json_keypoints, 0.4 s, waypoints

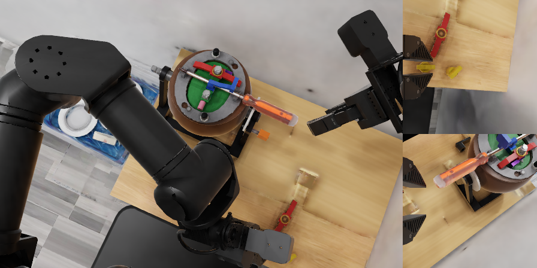R 467 -142 237, -7 24 -97, 82 -55 -19, 43. L 208 -158 76, 8 -49 -87, -99 -16 0, 19. Camera 211 -4 884, 21 9 -97, 42 -91 0
{"right": {"points": [475.6, -170.4, 353.4, 441.6, -124.4, 243.3, 493.1, -158.8, 231.1]}, "left": {"points": [198.3, -98.4, 179.4, 188.7, -160.7, 75.5, 226.9, -154.7, 75.6]}}

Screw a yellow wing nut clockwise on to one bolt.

{"right": {"points": [475.5, -170.2, 353.3, 441.2, -124.1, 243.3, 493.1, -158.7, 230.9]}, "left": {"points": [199.2, -102.2, 148.0, 189.1, -164.4, 44.0, 227.8, -158.2, 44.0]}}
